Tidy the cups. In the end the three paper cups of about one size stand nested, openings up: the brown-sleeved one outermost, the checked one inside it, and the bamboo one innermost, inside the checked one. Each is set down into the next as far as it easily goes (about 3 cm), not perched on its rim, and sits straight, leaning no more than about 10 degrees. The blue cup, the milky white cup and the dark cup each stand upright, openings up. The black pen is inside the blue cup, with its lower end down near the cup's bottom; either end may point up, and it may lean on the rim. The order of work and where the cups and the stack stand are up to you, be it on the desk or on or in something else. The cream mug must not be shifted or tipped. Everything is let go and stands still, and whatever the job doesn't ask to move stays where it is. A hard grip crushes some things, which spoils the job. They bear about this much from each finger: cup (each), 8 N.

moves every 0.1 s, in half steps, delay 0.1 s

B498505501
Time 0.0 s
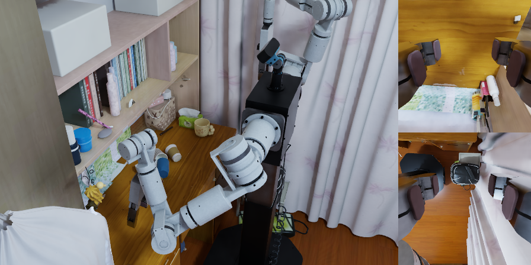C534 R590731733503600501537498593101e634623665 L437804540481598510465503406102e471767491 E500550

B496509501
B494513501
B492516500
B491517500
B491518500
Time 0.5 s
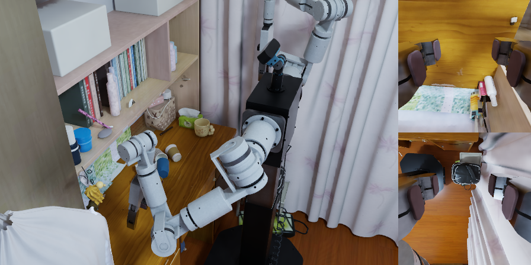C534 R590731730503600501537498593101e634623662 L437804536481598510465503406102e471767488 E500550

B491518501
B491518500
B491518500
B491518500
B491518500
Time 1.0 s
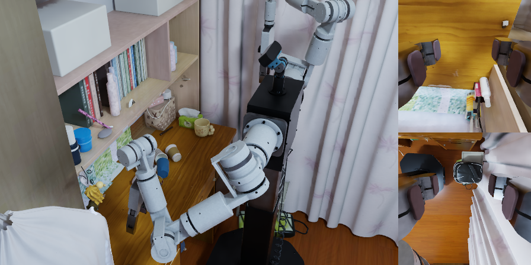C534 R590731723503600501537498593101e635623655 L437804530481598510465503406102e472767482 E500550

B491518500
B491517500
B491517500
B491517500
B492518500
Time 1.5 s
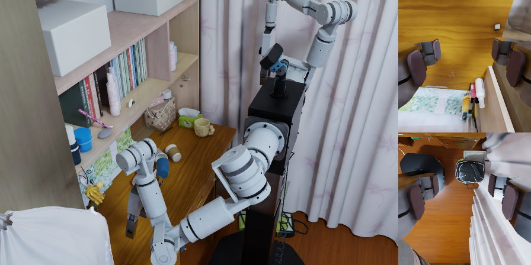C534 R591731717503600501537498593101e635623649 L438804524481598510465503406102e472767475 E500550

B492518500
B492518500
B491518501
B491518500
B491518500
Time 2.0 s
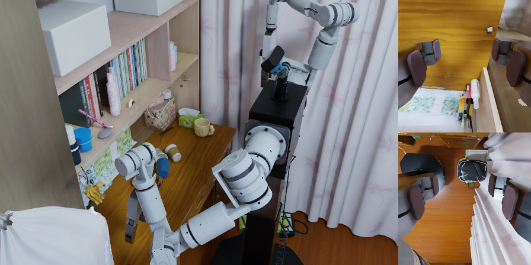C534 R591731711503600501536498593101e635623643 L438804518481598510465503406102e473767469 E500550

B491518500
B491517500
B491517500
B491517500
B491518500
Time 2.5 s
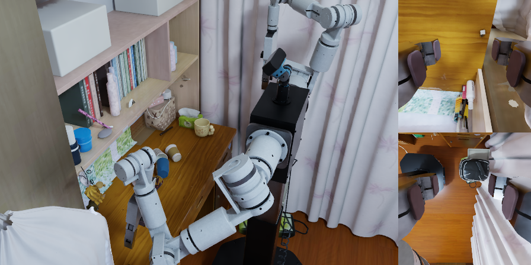C534 R591731705503600501536498593101e636623637 L438804512481598510465503406102e473767463 E500550

B491518500
B493514500
B496509500
B498505500
hold
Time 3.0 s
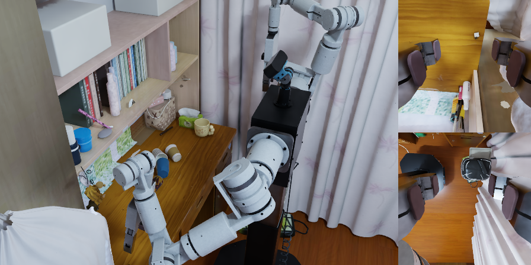C534 R591731701503600501536498593101e636623633 L439804508481598510465503406102e473767459 E500550

hold
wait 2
R496502500500504500500
R493504499500506500500
R468522496497526499500e479488522
R443538494495544498500e451482534
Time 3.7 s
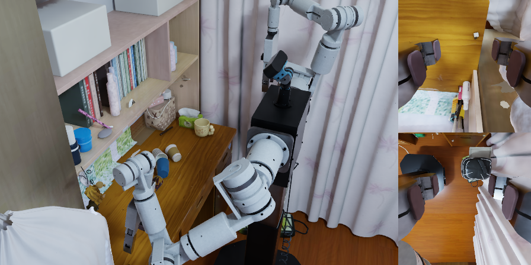C534 R589733701503600501547498588101e630622634 L438804508481598510465503406102e473767459 E500550

R417558487491562495500
R401570487491578493500
R398576489491582489500e365498546
R396576490493584488500e373508554
R398576489493582488500
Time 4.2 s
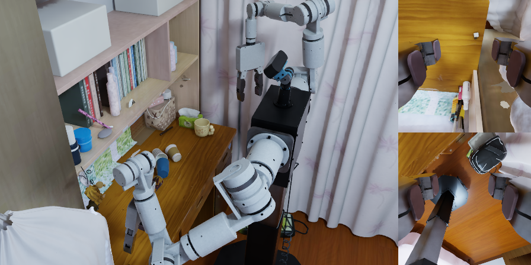C534 R562750697505599489594499534101e603621643 L439804507481598510465503406102e473767459 E500550

R400574490495584487500
R403572495495582489500e400532542
R403568497495582489500e418532547
R404564493494582492500
R405566496496582491500
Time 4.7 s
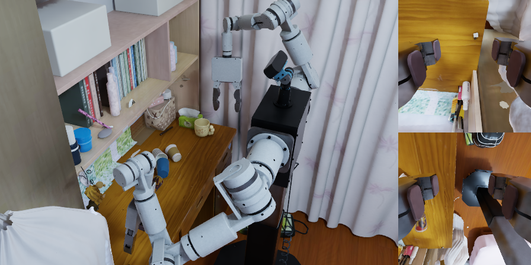C534 R533768695502598480589489455101e575630654 L439804507481598510465503406102e473767458 E500550

R410566498494582490500
R411562500494582490500e445538540
R414560501492582490500e458534544
R409558499491580493500
R412560502488584492495
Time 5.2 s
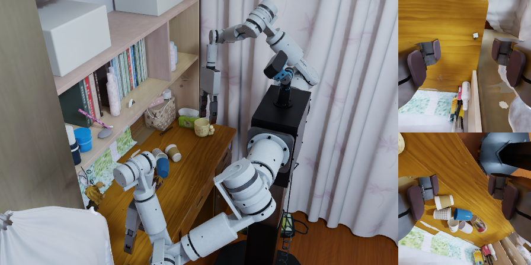C534 R507784696493597475527478406101e558642661 L439804507481598510465503406102e474767458 E500550

R413560504488584492495e462540529
R413562504486584493500e466540534
R409562499482584494500
R409568499479584491496
R406574498477584492500
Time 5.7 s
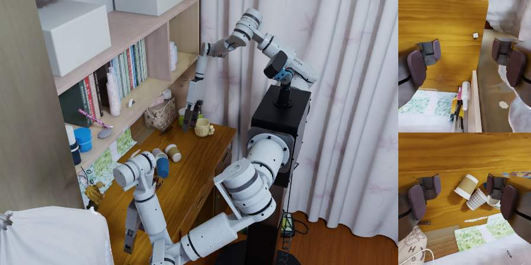C534 R482800698478594474448466422090e547655668 L439804507481598510465503406102e474767458 E500550

R426572494482564492500e471552529
R443566489484546494500e477546527
R465544493492524497500
R489530494497508499500
R496512495
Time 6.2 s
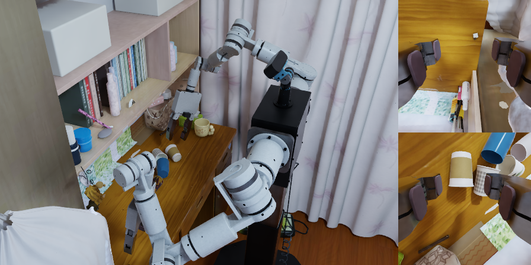C534 R468814697471592473422461451089e541666673 L439804507481598510465503406102e474767458 E500550

hold
hold
hold
R503510501
R504518500
R500532496
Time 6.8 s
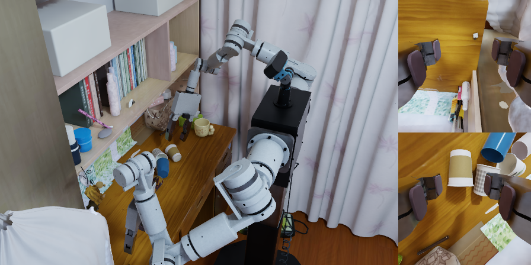C534 R468816696471592473422461451089e540668673 L439804507481598510465503406102e474767458 E500550

R496546491
R490560482
R484568478
R486556482
R490540487e493522514
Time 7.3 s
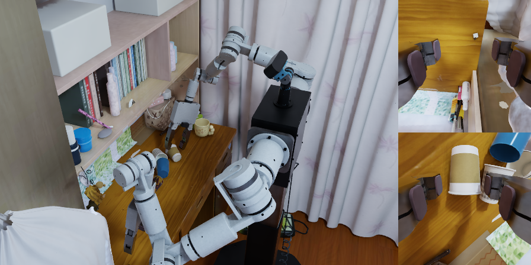C534 R465831693471592473422461451089e537676674 L439804507481598510465503406102e474767458 E500550

R496526491e499510513
R495512493
R497508497500500500495
R499504498500500500495
R499504498500500500495
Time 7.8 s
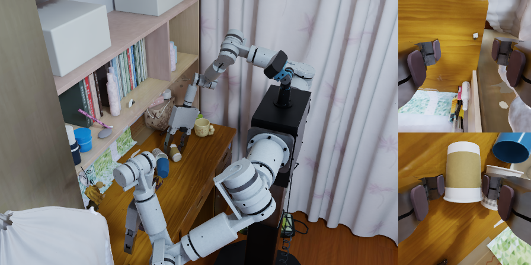C534 R464835692471592473422461451082e536679676 L439804507481598510465503406102e474767458 E500550

R499504498500500500495
R499504498
R499504498
hold
R500502500500500500496e502496510
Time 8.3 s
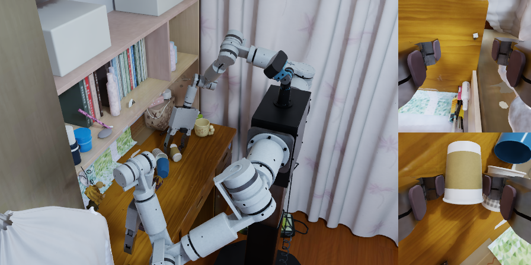C534 R464836691471592473422461451074e535679676 L439804507481598510465503406102e474767458 E500550

R500502500500500500495e503496512
R497500499500500500508
hold
R500498500500500500505
hold
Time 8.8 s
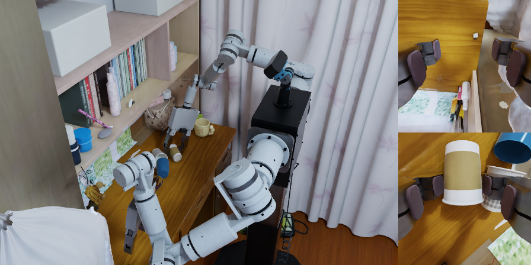C534 R463836691471592473422461451067e536679677 L439804507481598510465503406102e474767458 E500550

hold
hold
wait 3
R500494500
R500490500
R500474500
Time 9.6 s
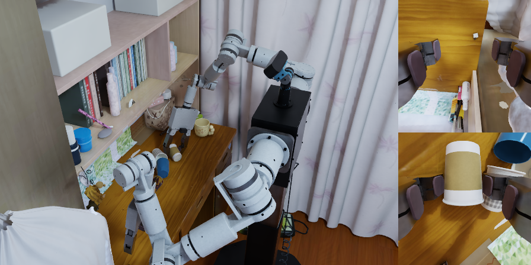C534 R463836691471592473422461451067e536678677 L439804507481598510465503406102e474767458 E500550

R501460497498498501500
R502454495498492505500
R506456493497488508500
R505466491497490508500
R503478492497490508500
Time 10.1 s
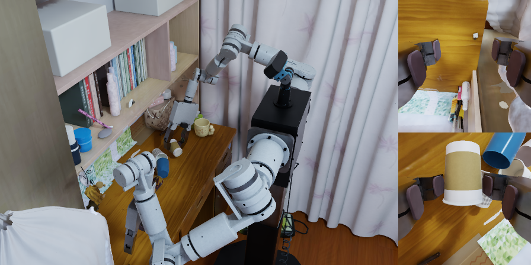C534 R464826690470590470427458446067e538672677 L439804507481598510465503406102e474767458 E500550

R500490496497494503500
hold
hold
hold
hold
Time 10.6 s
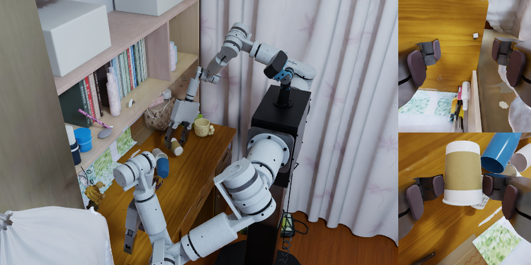C534 R465824689469589467430455445067e539671680 L439804507481598510465503406102e474767458 E500550

R502494495499496503500
R505492491496492506500
R509490475490484517500
R512490460485474526500
R516500439479470537500
R517512421474466548500
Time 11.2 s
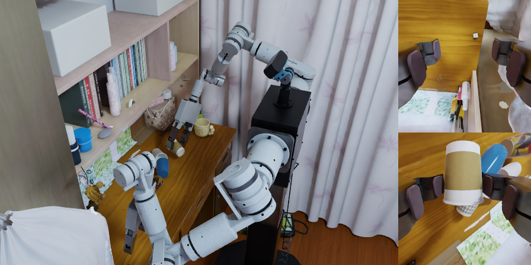C534 R466822680459577451455436437067e542676691 L439804507481598510465503406102e474767458 E500550

R523524408475466554500
R524530401478466561500
R527522402491466562500
R528512402501468565500
R525490409511470567500
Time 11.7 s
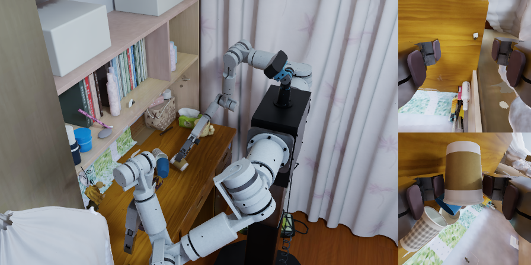C534 R472826656447545428515421440067e544699710 L439804507481598510465503406102e473767458 E500550

R526478417519472566500
R526460428527472569500
R524448433533474573500
R520466444529480564500
R517486454523484555500e500528500
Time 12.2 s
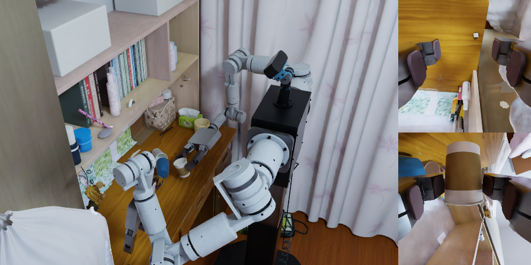C534 R479816635444525421575474439067e543710709 L439804507481598510465503406102e473767459 E500550

R515526468516490539500e505556502
R509554479509496522500
R507558491504498509500
R505552496
R501538497
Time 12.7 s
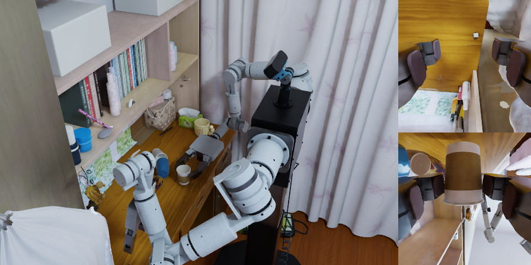C534 R481826630444521420581495442067e544722709 L439804507481598510465503406102e473767459 E500550

R501526497
R502514499
R500508500
hold
hold
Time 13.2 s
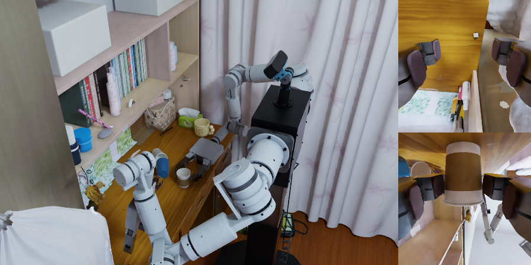C534 R481830630444520420581495442067e545728708 L439804507481598510465503406102e473767459 E500550

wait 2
R503500501500500500538
R503500501500500500538
R500500500500500500511
R501500502
hold
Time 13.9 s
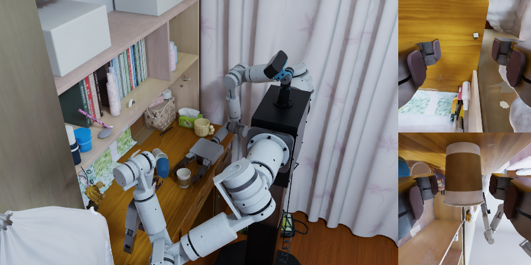C534 R481831630444520420581495442101e545727708 L439804507481598510465503406102e473767459 E500550

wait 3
R504494505
R506490508
R515478526
R526466541
R539458568504498494500
R548450588509498490500
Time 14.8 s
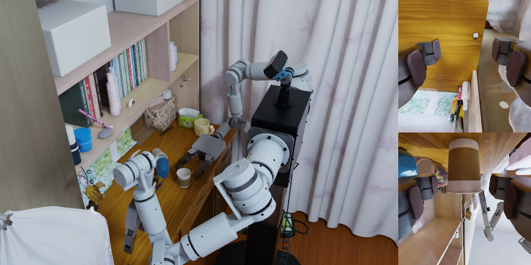C534 R487825638446522419582494443101e547718712 L439804507481598510465503406102e473767458 E500550

R546454611516498480500
R545464622519496473500
R541482630528496464500
R537498634538494456500
R535498635544494455500
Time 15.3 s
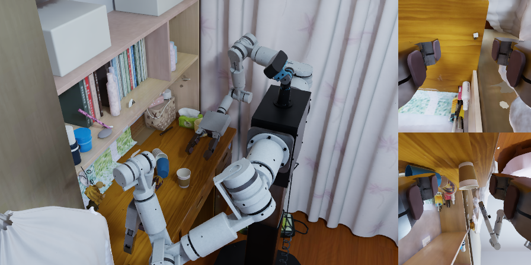C534 R501819670460553426579480443101e549688712 L439804507481598510465503406102e473767459 E500550

R534498633547496456500
R534490633552498459500
R536482632556500463500
R537470630560500466500e487430371
R534460627563500469500
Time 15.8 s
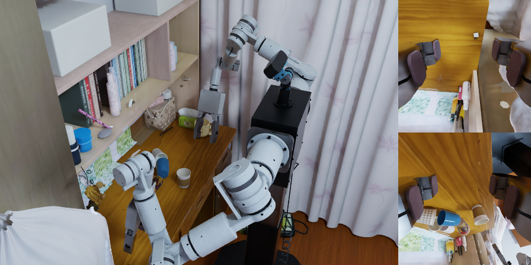C534 R512817706490592463571480432101e546665687 L439804507481598510465503406102e473767459 E500550

R532458612560498473500
R529458601555498477500
R521468576541498483500e503488425
R515476552528498488500e510484461
R505486526514498496500
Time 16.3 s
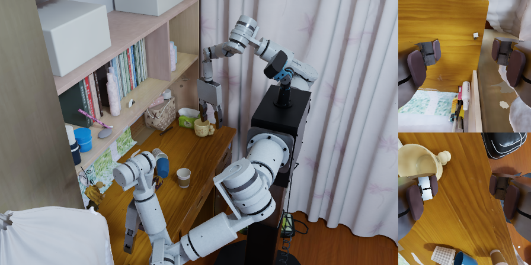C534 R521808730510599506568498427101e544659660 L439804507481598510465503406102e473767458 E500550

R502494510506500498500
hold
Re506486510
Re509486511
hold
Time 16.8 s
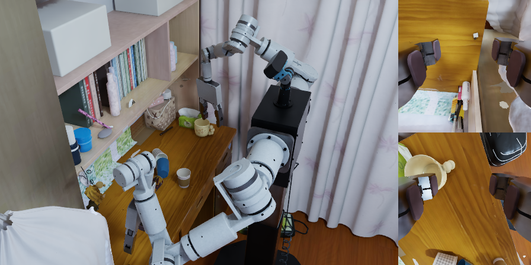C534 R520807732511599509568499427101e545658659 L439804507481598510465503406102e473767459 E500550

hold
hold
L499500507502498499500e500502504
L493502531506490500500e502506521
L487506562513480499500e505512539
L485510589518472497500e510518556
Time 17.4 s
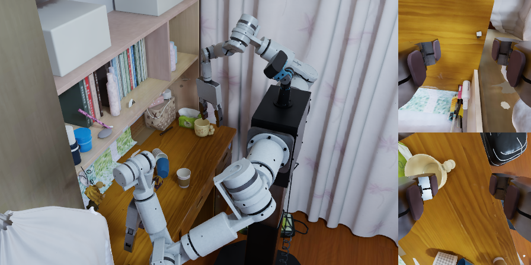C534 R520807732511599509569499427101e545657659 L437804513480597514473508404102e475769464 E500550

L485512610521466493500e516522574
L487512629523460493500e521522587
L492512642526456489500e531522595
L499514648527454487500e540522600
L507514653526450485500e548520606
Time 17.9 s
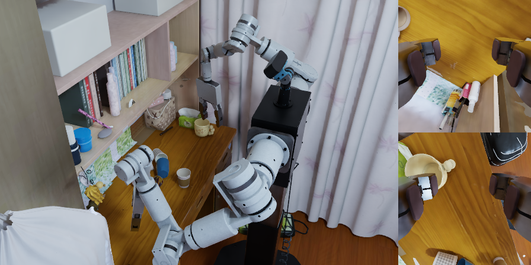C534 R520807732511599509569499427101e545657659 L433808548479594528515531406102e482774485 E500550

L513514651525450483500e555514607
L519512644523452482500e559508601
L526510636520454481500e561502596
L532508623518460482500e564498586
L535508609515464485500e562496576
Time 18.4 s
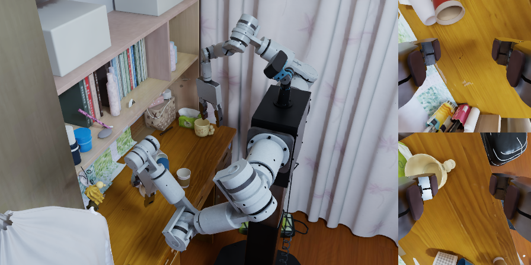C534 R520807732511599509569499427101e545657659 L436811584479590537560542432102e496776510 E500550

L535506594514468486500e557494565
L531504574510474487500e548492552
L526500556507482491500e535490537
L516500532505492496500e519494520
L507500512e508498508
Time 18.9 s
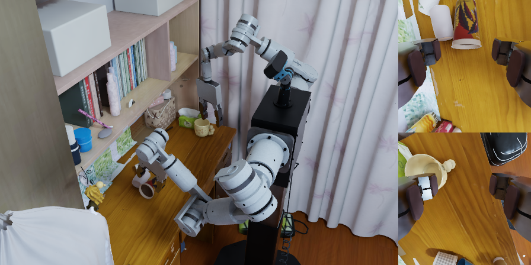C534 R520807732511599509569499427101e545657659 L443811602479589541577541451102e507775523 E500550

hold
hold
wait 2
L497514508
L494528518
L492544523e488512477
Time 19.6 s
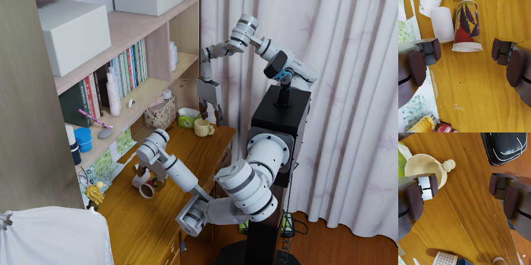C534 R520807732511599509569499427101e545657659 L442813603479589541577541451102e508775523 E500550

L489554526e482514468
L485564526
L486570528
L490556522
L494540516e483506479
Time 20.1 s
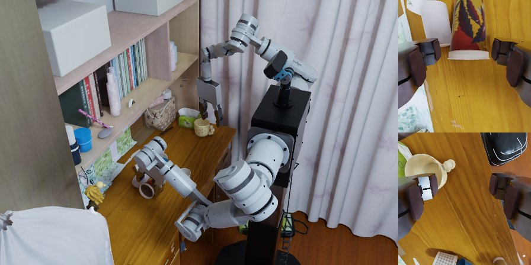C534 R520807732511599509569499427101e545657659 L438830611479589541577541452102e508778518 E500550

L498524510e475504476
L497514497
L496506500500500500495
L499506503500500500495
L499506503500500500495e482498488
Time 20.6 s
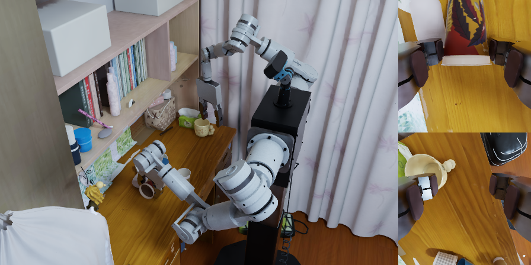C534 R520807732511599509569499427101e545657659 L438834613479589541577540451097e505779515 E500550

L499504503500500500495e479498485
L495504498498500501495
L498504501500500500495
hold
L500502500500500500495e485498491
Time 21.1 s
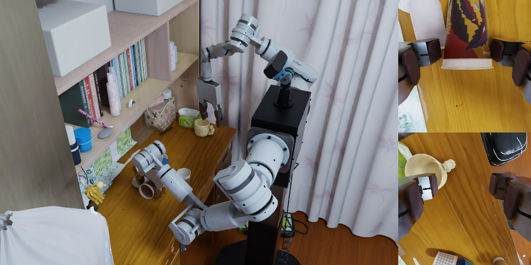C534 R520807732511599509569499427101e545657659 L438835613479589541577541451088e503779513 E500550

L500500500500500500495e482496488
L497500497498500501496
L497500499500500500495
L498500501500500500505
hold
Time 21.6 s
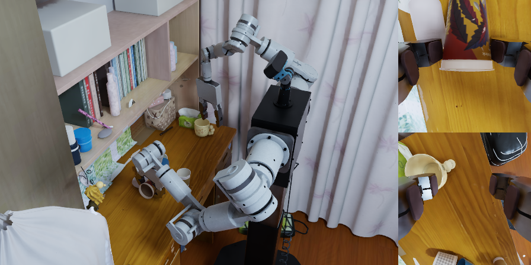C534 R520807732511599509569499427101e545657659 L438835614479589541577541451076e501779512 E500550

hold
L499500498500500500505
hold
hold
hold
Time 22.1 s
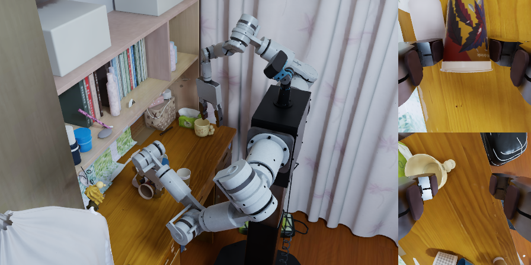C534 R520807732511599509569499427101e545657659 L438835614479589541577540451074e501779512 E500550

L500494500
L502488499
L499474498
L498460496499502503500
L494454492498506510500e475490491
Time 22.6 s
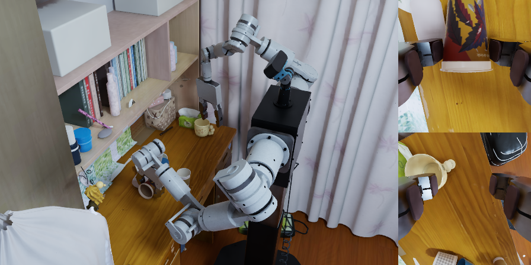C534 R520807732511599509569499427101e545657659 L438831612479589540577540450075e500778512 E500550

L492454490497508514500e475494487
L490468487497506514500
L492478490496506512500
L496492495498504505500
hold
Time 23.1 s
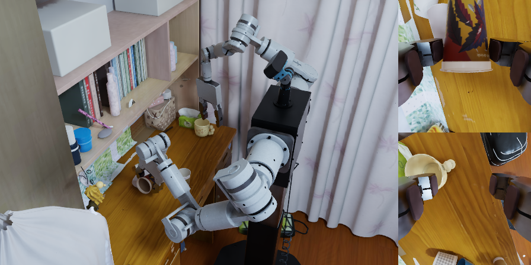C534 R520807732511599509569499427101e545657659 L437823611473588540570546446075e496777511 E500550

hold
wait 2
L498496496498504505500
L495492493498506510500
L486498493503518518500
L482506492506528524500
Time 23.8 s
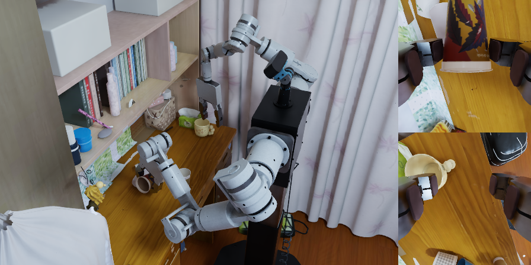C534 R521807732511599509568499427101e545657659 L434821611468585543561553441075e497780505 E500550

L475514478501534539500
L470512469498540553500
L472502453481534564500
L473492440466524573500
L473482442455518573500
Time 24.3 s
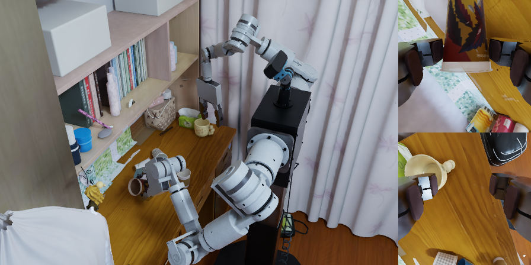C534 R520807731511599509569499427101e545657659 L426821601442568546508561421075e500789484 E500550

L478474442447516572500
L479476444443512565500
L479480444438508560500
L486496460449506543500
L488512472462504529500e534516510
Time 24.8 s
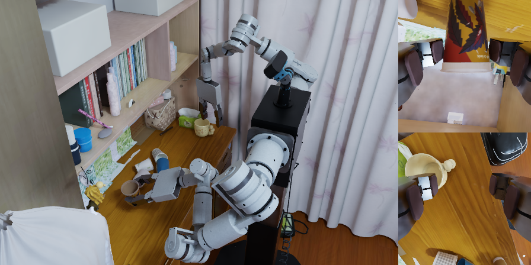C534 R520807731511599509569499427101e545657659 L421817586413544524477507403075e501790482 E500550

L494528485480502515500e551524498
L501538493
L503534497
L502524499e538514497
L500514500e543516499
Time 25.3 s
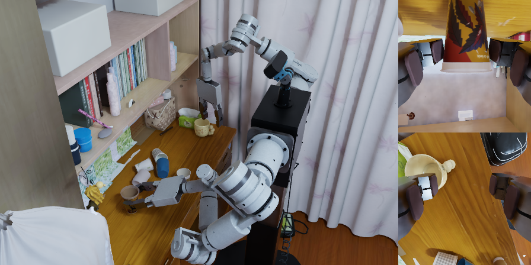C534 R521807732511599509568499427101e545657659 L419823585410539521476497403075e507793482 E500550

L503514497
L502506499
hold
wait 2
L501500497500500500530
L502500499500500500530
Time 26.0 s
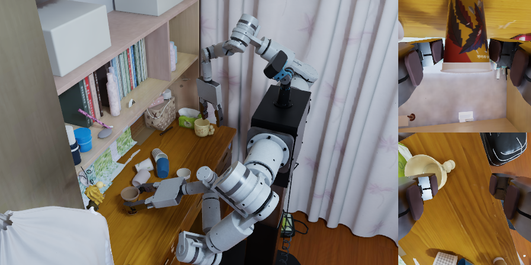C534 R521807732511599509568499427101e545657660 L419824584410539521476497403093e512795481 E500550

L502500499500500500508
Le529508503
Le527508502
L504504498
hold
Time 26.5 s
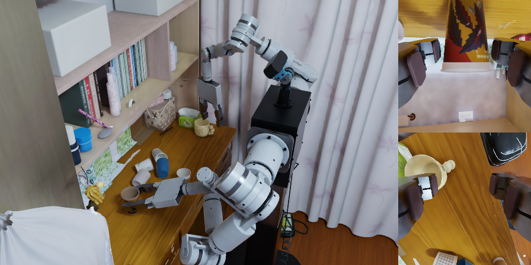C534 R521807732511599509568499427101e545657659 L420825584410539521476496403101e515796481 E500550

hold
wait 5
R498500496500494500500 L504494498
R496500495500488500500 L506488498
R488504486500460496500 L517470495
R478506479501434493500e520468502 L528452495e526506511
